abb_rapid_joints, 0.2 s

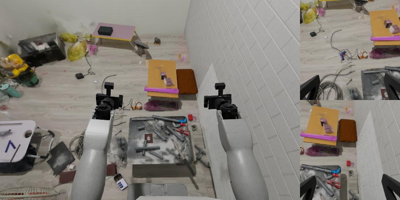R joints 5 -9 -1 96 -1 -41 -1, 600 -301 716, 77 -10 -63, -1 -99 14, 89. L joints -5 9 -1 -98 0 40 -1, 601 280 723, 79 7 -61, -2 -99 -14, 89. Torso joints -65. Base. Camera 160 58 1436, 50 1 -86, 0 -100 0
T_ROB_R: MoveAbsJ [5.0,-8.7,-0.8,96.3,-1.1,-41.2,-0.7], vmax, fine, tool0;
T_ROB_R: g_MoveTo 88.9;
T_ROB_L: MoveAbsJ [-5.5,8.6,-0.8,-97.5,0.4,39.7,-0.6], vmax, fine, tool0;
T_ROB_L: g_MoveTo 89.4;
Set_torso [-65.0];
Set_base [0.0,0.0,0.0];

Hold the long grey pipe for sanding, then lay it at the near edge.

Set_base [10.0,0.1,0.0];
